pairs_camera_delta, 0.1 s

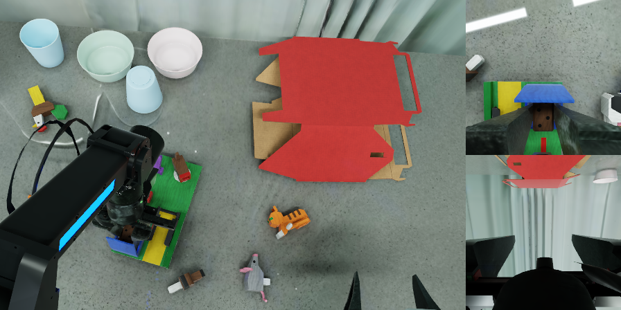R 218 182 618, 1 -84 54, -100 -5 -6, 83. L -189 143 780, -14 61 78, -96 -27 3, 24. Camera 853, 8 -40 -91

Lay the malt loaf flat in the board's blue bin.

R: position x=+0 y=+0 z=+0 | L: position x=+0 y=+0 z=+3 rotation rx=+0.3 ry=+0.1 rz=+0.1 grip=-13
